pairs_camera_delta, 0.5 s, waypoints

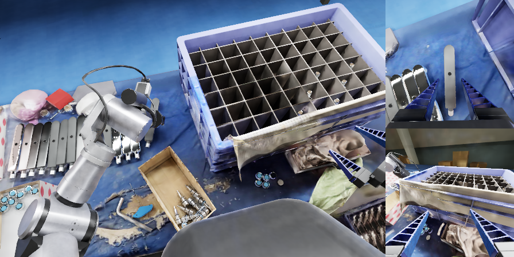R 386 29 551, -59 -59 55, 79 -56 26, 103. L -149 -36 789, 6 -8 99, 99 10 -5, 58. Camera 744, 0 -43 -90

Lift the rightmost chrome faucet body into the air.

L: position x=-1 y=+9 z=+23 rotation rx=-0.2 ry=+0.0 rz=+0.0
